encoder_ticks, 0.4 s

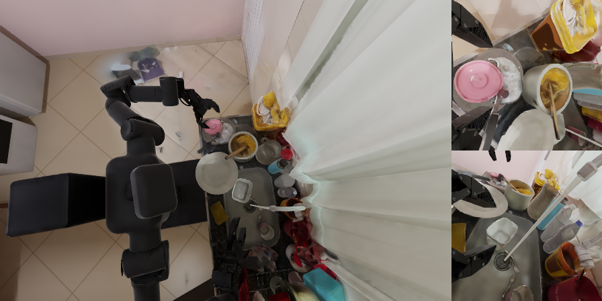R joints 16 -58 -27 -127 -128 66 -28, 353 -199 292, 39 66 -64, 29 -75 -59, 75. L joints 55 44 54 -147 32 57 -44, 285 363 223, 49 -37 -79, -60 -80 0, 108. Camera 297 -35 1223, 3 21 -98, 99 -12 0
2234,1392,1742,600,591,2795,1733,75,2668,2549,2666,377,2416,2694,1549,108

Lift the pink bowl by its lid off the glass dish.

2179,1327,1840,643,515,2757,1756,75,2774,2574,2690,427,2340,2619,1470,108
